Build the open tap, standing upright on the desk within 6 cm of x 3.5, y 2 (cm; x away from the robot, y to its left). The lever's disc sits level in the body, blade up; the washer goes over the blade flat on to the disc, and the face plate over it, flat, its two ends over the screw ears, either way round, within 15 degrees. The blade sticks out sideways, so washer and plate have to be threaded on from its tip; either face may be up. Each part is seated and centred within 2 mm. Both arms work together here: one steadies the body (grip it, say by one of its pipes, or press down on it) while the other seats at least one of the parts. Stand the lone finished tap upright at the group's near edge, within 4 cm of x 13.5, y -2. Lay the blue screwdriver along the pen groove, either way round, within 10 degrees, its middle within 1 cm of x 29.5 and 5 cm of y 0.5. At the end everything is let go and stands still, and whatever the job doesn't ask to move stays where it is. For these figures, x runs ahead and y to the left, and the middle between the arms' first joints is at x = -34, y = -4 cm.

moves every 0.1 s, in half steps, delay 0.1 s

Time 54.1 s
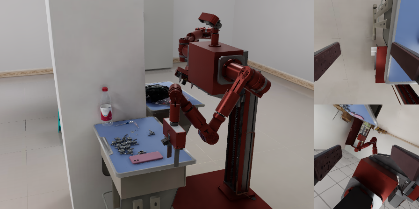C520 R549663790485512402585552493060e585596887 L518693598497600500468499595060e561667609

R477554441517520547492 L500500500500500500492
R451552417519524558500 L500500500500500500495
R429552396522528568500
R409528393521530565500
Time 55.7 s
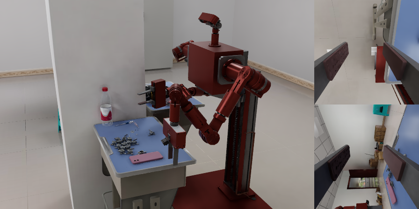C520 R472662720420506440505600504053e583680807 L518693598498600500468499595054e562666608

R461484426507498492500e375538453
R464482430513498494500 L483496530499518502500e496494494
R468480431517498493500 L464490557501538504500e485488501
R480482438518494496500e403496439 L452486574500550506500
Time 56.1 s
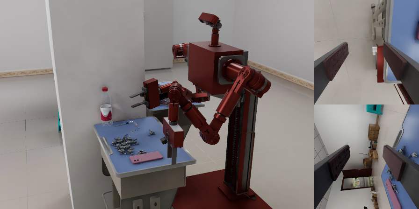C520 R464660705422517440510598514053e560685796 L515692604496600500481499598054e560665608

R491492443521492495500e401494456 L447484581500552506500
R520516444520480492500 L449484584500552506500
R550536439517466489500 L448484585499554508500
R573554444520458486500e429502519 L451486589500556506500
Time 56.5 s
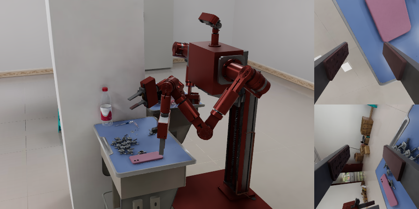C520 R468663692433530432513595530053e543684789 L503689622492600502521500598054e554661612

R587556446524454487500e415500523 L455488588500556506500e470472513
R598558459526452492500 L463490591500554506500e474474512
R607558468526448492500 L469492591500554506500
R610558484526448492500e426488522 L474496601502556507500
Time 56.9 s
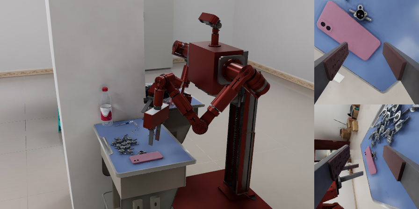C520 R489676683464549421505586551053e530684792 L495687641489599506559501581054e548656616

R608554494524450494500e424486522 L479500605502554507500
R613558515527446497500 L487502612499554508500
R621558529529442498500 L495504613499554508500
R620556550529440498500 L500508613500554506500e479478529
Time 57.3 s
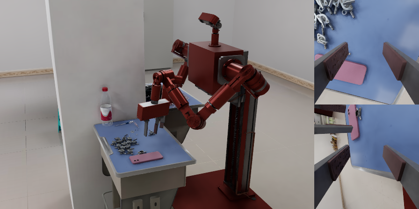C520 R514688685498565424484575565053e518681795 L492688665487598511587506550054e543653624

R619554564529438498500 L502510611500554506500e479474529
R605546574526444499500e451480512 L504508606500552506500
R589536579522450497500e457480512 L504508606500550506500
R564528570518460498500 L502510588500544506500
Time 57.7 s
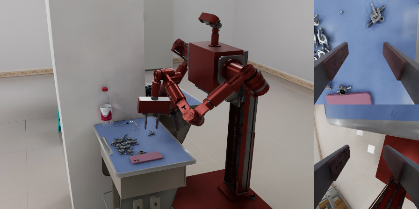C520 R537698700528578444457563565053e510678797 L493690688488598516599510512054e540649632

R549518558513468498500 L503512569501536504500
R533512544509476499500 L502522541499520502500
R522508533507484498500 L501532522500506500500
R511504517504492499500 L501532509
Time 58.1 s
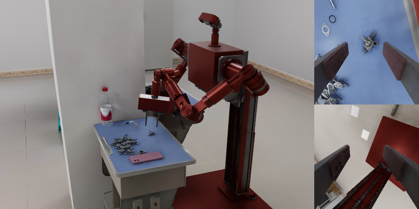C520 R545700710539581456446559560053e507676798 L493694699489598518599512496054e539648638

R502502505 L501530503
L500516500
hold
hold
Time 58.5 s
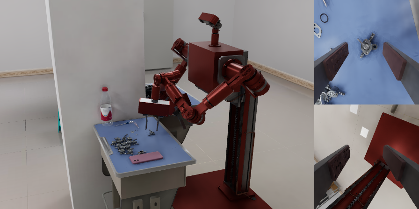C520 R545701711539581457445558560053e506676798 L493698699489598519599512496054e540650638

hold
L500484500
L500470500500496500500
L498486499
L498506499501496498500
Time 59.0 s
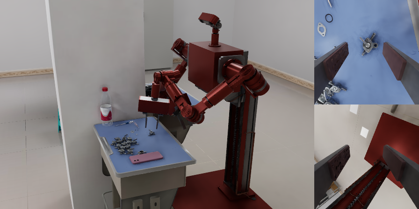C520 R545701711539581457445558560053e506676798 L493694699488598518599512497054e539649638

L500508500
hold
hold
hold
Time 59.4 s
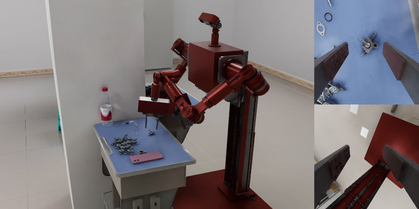C520 R545701711539581457445558560053e506676798 L493695698489598518599511498054e539649638

L500510500500500500478
L500520500500500500478
L502522501500498500491
L502522501
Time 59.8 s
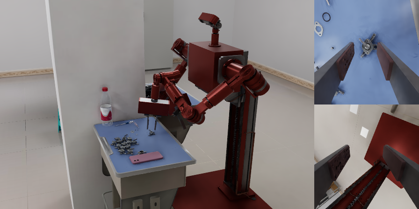C520 R545701711539581457445558560053e506676798 L493698699489598518599511499034e540651638

L502520501
L500518500e512520509
L500518500e513520511
L502516501
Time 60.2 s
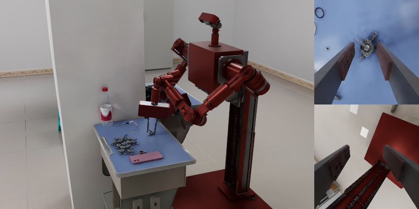C520 R545701711539581457445558560053e506676798 L493703699489598518599511500033e542653639

L500510500
hold
hold
hold
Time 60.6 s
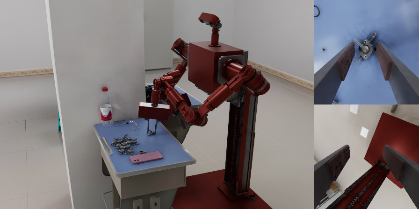C520 R545701711539581457445558560053e506676798 L493704699489598518599511500033e542654639

hold
L500500500500500500480
L500500500500500500480
L500500500500500500492
L500500500500500500493
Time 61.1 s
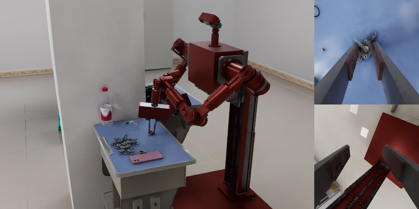C520 R545701711539581457445558560053e506676798 L493704699489598518599511500021e542654639

L500500500500500500493
L500500500500500500493
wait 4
L498474499
L495450496
L463462478
L435486462
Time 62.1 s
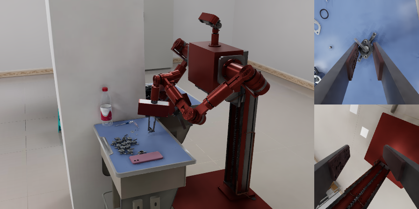C520 R545701711539581457445558560053e506676798 L490698697490598519599511499021e540650639

L429496455
L434498459
L450508469
L465514479
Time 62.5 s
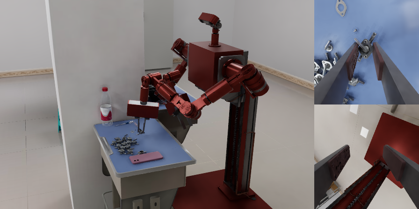C520 R545701711539581457445558560053e506676798 L476698688489598518599511500021e537644637

L483522489
L494526498
L500522500
L500516500e501500492
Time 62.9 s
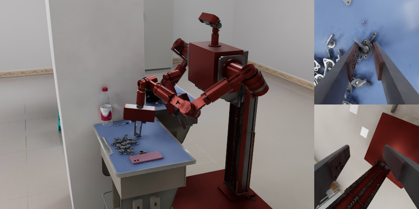C520 R545701711539581457445558560053e506676798 L474703687489598518599511500021e536643637

L500508500e499496491
hold
hold
hold
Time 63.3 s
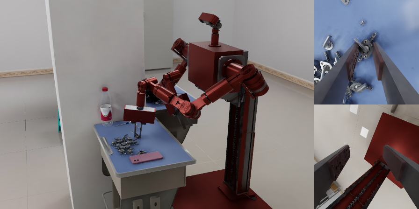C520 R545701711539581457445558560053e506676798 L474704688489598518599511499021e536643636

L500500500500500500515
L500500500500500500515
L500500500500500500507
hold
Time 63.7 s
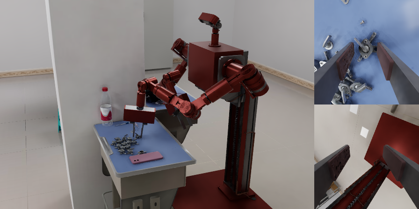C520 R545701711539581457445558560053e506676798 L474704688489598518599511499035e536642636

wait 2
L500474500
L500448500
L502440482499502502500
L505446462497504501500
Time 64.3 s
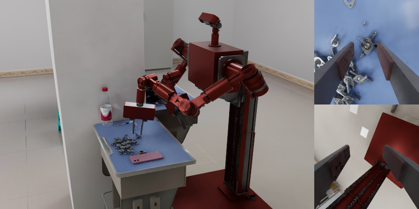C520 R545701711539581457445558560053e506676798 L475695687489598519599512498035e535640634

L509462427494504500500
L514476403494506500500
L516488391492506499500
L517492394492506499500
